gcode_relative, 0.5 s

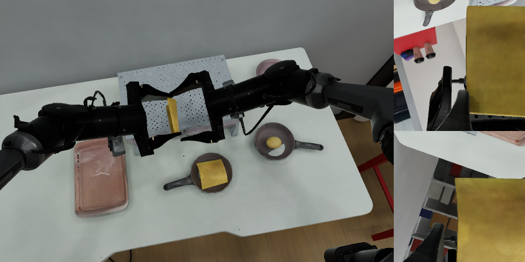R 366 2 287, 12 85 -51, -95 -5 -31, 96. L 359 28 306, 21 -83 -51, 95 5 32, 74. Camera 63 28 859, 41 -8 -91, -19 -98 0

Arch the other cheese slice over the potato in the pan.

T1 G91 G1 X1.2 Y6.8 Z-4.4 A0.0 B0.0 C0.0 S96.9
T2 G91 G1 X0.0 Y0.0 Z0.0 A0.0 B0.0 C0.0 S69.6
